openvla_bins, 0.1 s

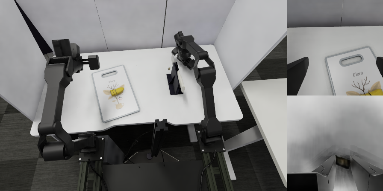R 282 -224 1060, 30 28 91, 57 71 -41, 17. L -291 -166 739, -3 -37 93, 100 -6 1, 85. Camera 840, -2 -48 -88

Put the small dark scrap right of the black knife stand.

130 126 122 129 127 128 41 128 128 128 128 128 128 253
